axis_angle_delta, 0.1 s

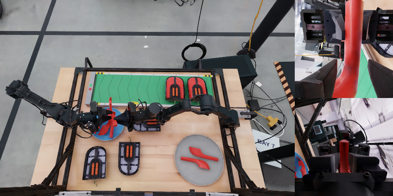R -40 160 194, -25 94 23, 32 -14 94, 19. L -12 192 189, 23 -95 -23, -31 15 -94, 37. Camera -299 3 1034, 41 1 -91, 1 -100 0

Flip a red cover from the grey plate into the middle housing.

right position: -0.1 0.3 0.0; rotation: -0.16 0.90 -0.41 0.2; gripper: 1.4
left position: 0.0 0.0 0.0; rotation: -0.12 0.26 -0.96 0.1; gripper: 3.6
